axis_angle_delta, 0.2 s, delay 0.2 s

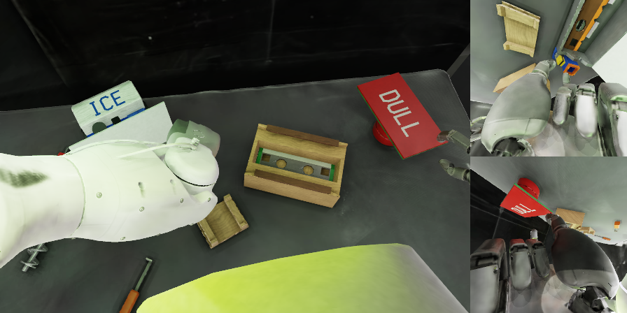R 428 -414 137, 64 22 -74, -73 -14 -67, 37, tips -49 -71 200, -47 -117 199, -25 -78 96, -5 -80 91, 14 -87 81. L 490 64 110, 13 17 -98, 99 -9 11, 30, tips -47 75 196, -46 113 196, -26 76 99, -5 79 94, 13 84 83. Camera 167 43 784, 44 -7 -90, -16 -99 0

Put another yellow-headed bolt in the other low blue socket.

right position: 0.0 0.0 0.0; rotation: -0.26 0.96 -0.06 0.1; gripper: 3.8; thumb: 0.0 -0.1 0.0; index: 0.0 0.1 0.0
left position: 0.1 -0.1 0.5; rotation: -0.12 -0.18 0.98 8.3; gripper: 3.3; thumb: 0.0 0.1 0.0; index: 0.0 -0.1 0.0; ring: 0.0 0.0 0.0
